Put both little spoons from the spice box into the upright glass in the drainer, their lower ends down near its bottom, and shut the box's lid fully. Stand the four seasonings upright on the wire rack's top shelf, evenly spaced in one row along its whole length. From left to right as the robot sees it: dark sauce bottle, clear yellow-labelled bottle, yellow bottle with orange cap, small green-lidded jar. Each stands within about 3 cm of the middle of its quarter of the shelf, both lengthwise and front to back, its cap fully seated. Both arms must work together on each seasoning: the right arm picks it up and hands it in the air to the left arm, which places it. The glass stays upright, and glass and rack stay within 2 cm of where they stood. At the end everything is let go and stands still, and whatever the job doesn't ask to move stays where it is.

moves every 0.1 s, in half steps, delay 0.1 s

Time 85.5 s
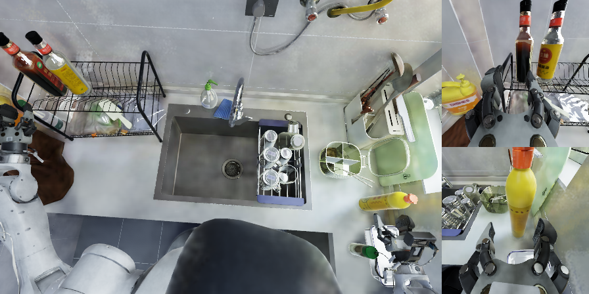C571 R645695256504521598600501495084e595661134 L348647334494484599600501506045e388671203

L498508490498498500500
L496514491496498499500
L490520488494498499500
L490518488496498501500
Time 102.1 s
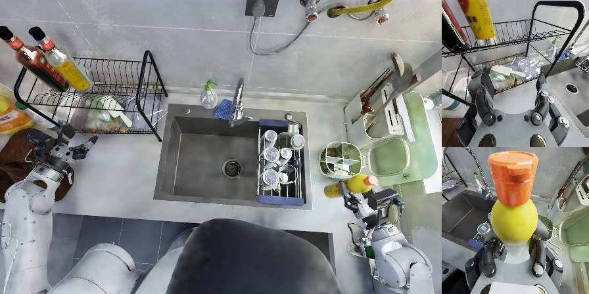C571 R602671282473521594596500527055e606661145 L386672324540512591592501460087e384659191

R473494509500494500490 L533500494498510498500e491484498
R473492509500494500490 L533500494498508498500
R475494509500494500490 L533500494498508500500
R473494509500494500490 L534500496498508500500
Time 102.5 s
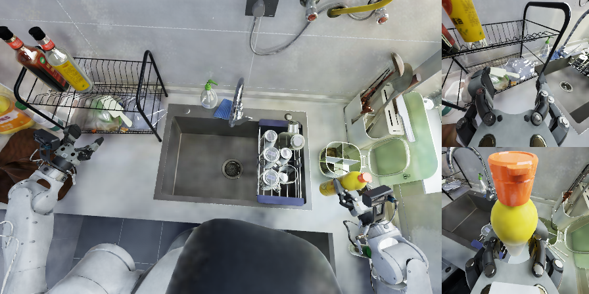C571 R597669284470521593595500531055e608660146 L393671323545512589589501455087e383658190

R474494511500494500490 L532500496498508500500
R474492511500494500490 L534500496500510500500
R475492509500494500490 L533500494500510500500e490482502
R473494509500494500490 L533498494498508500500e488480500
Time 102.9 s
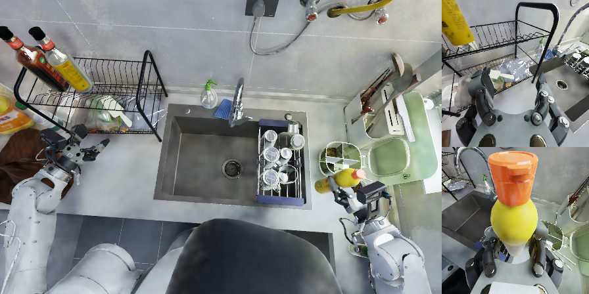C571 R592668286466521592594501534055e610658149 L398671322549512586587501450087e383657190

R473494509500494498490 L533500494498508500500
R473494509500494498490 L532500496498508500500
R475492509500494500490 L532500496498508500500
R473492509500494500490e509500517 L533498494498510500500
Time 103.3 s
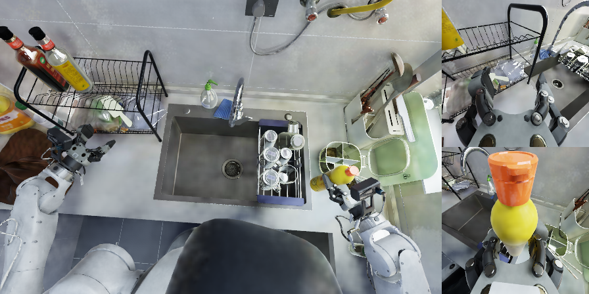C571 R587667287463521590592500538055e613657151 L404670321553513584584501446087e382654190

R473492509500494500490e509500517 L533500494498510500500
R473492509500494500490 L533500494498508500500
R475494509500494500490 L533500494498508500500e489482504
R475494509500494500490 L533500494500510500500e487480507
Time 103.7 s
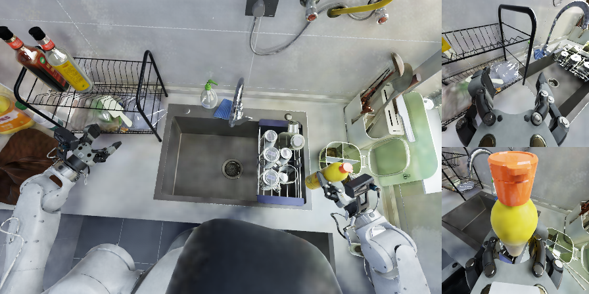C571 R582665289459521589591500542055e615656154 L410669320558514580581501441087e381654191

R475494509500494500490 L533500494500510500500
R475492509500494500490 L533500492498508500500
R475492509500494498490 L533500492498508500500
R475494509500494498490 L531500494498510500500
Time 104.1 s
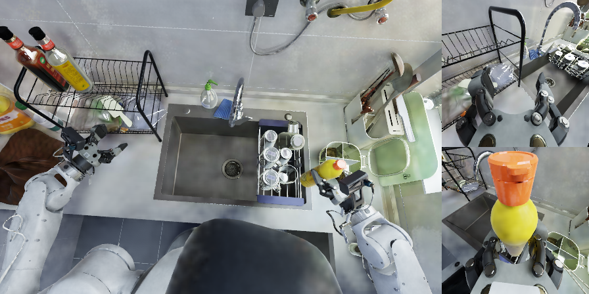C571 R577664291456521587589501545055e618653158 L417669319562514577578501437087e379651192

R473494509 L531500494498510500500
R473494509500494500490 L533498494498510500500
R473492507500492500490 L533500494498508498500
R477492508500494498490e512484520 L533500492498510498500e490484510
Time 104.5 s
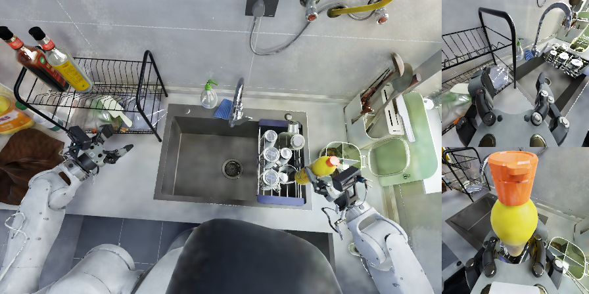C571 R572662292452520586587501549055e621648162 L422668318567514573574501433087e378650193

R479494508e512484520 L533500492498510500500e488482510
R477492508500496500490 L531500494500508500500
R473492507500494500490 L531498494500508500500
R477492508500494498490 L531498494498510500500
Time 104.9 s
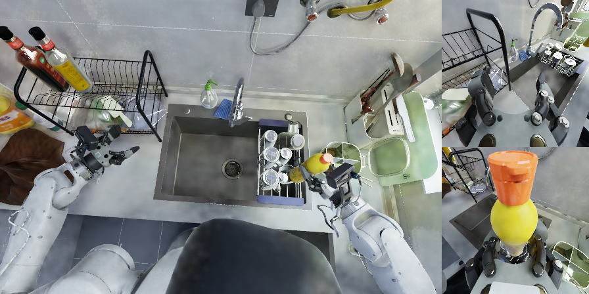C571 R567661294450521584586501551055e623645166 L428668316571514569570500428087e377648195

R478490510 L533496494500510500500
R476488511502494500490 L533498494500510500500
R473486509502494502490 L533498494500510500500e490486514
R475486509502496502490 L533496494500510500500e488484514
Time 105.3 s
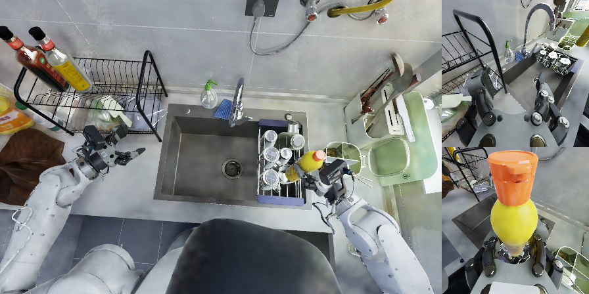C571 R562660295447522582584500555055e623648170 L434667316575515565565501424087e376647197

R478488510500496500490 L533500492498508500500
R475490509500494500490 L531500492498508500500
R473486509 L531500492498510500500
R475490509502496502490 L531500492498510500500
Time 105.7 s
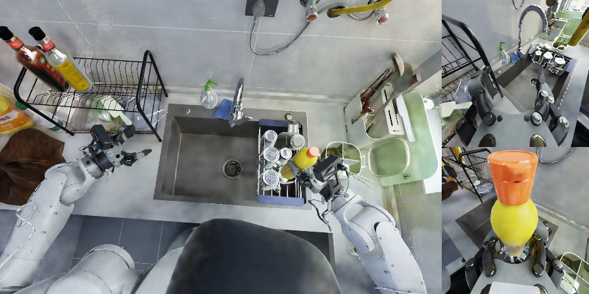C571 R558658297444522580582500557055e622655174 L440666314578515560561500421087e374645200

R473490507502494502490 L533498492500510500500
R473490507 L533498492500510500500
R475490509500496500490 L533498494500510500500
R473490509500494500490 L533496494500510500500
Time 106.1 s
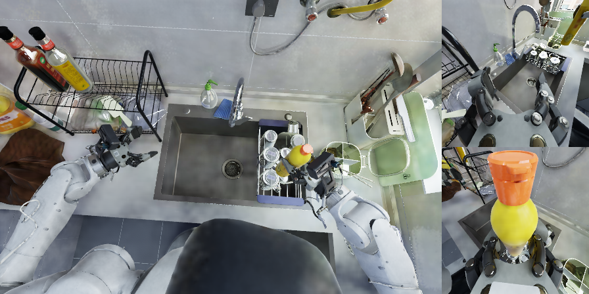C571 R553656298442521579580500559055e620659178 L446666313582515555556500417087e373645203

R473490509 L533496494500508500500
R475490509502496502490 L531496494500508500500
R473490507500494502490 L531496492498510500500e492486524
R473492507 L531496492498510500500e490484524
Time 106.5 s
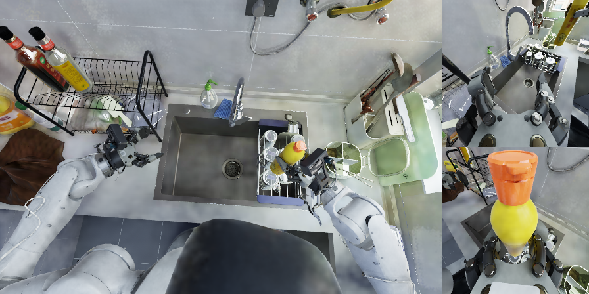C571 R548655300439521577578500562055e619663183 L452666312585515550551500414087e372644206

R473490507500494500490 L531498492500510500500
R473490507 L531498492500508500500
R473490509502496500490 L531498494500508500500
R473490507502496502490 L533498494500510500500
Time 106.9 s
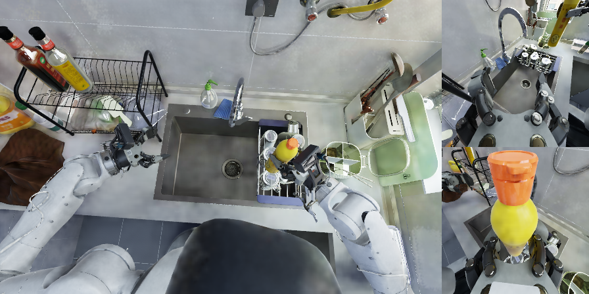C571 R543653301437522575576500565055e617666188 L458665310588516545546500411087e371642211

R473492507500494502490 L531498494500510500500
R475492507 L529496494498510500500
R475492507500496500490 L529496494498508500500
R473492507500494500490 L529498494500508500500
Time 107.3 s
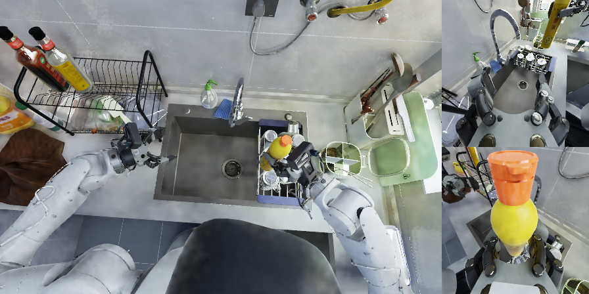C571 R538651302435521573574501567055e615668193 L464664309590516540540500408087e370640216

R473492507 L531498492500510500500
R473490507500496500490 L531498492500510500500
R471490506500494500490 L529498494500508500500
R471490506 L529498494500508500500
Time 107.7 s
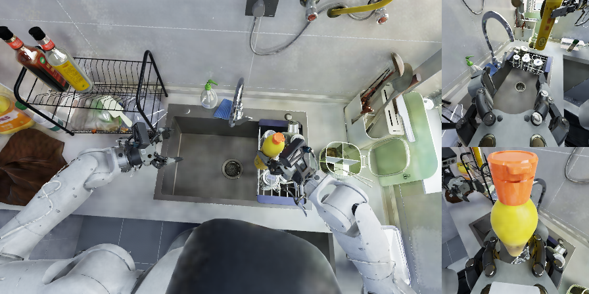C571 R533650303432521571572501569055e613669198 L470664308593516534535500406087e369638222

R472492505502496500490 L531496492500510500500
R472492505502494500490 L531496492498510500500
R472494505 L529498494498508500500
R472494505500496500490 L529498494500508500500
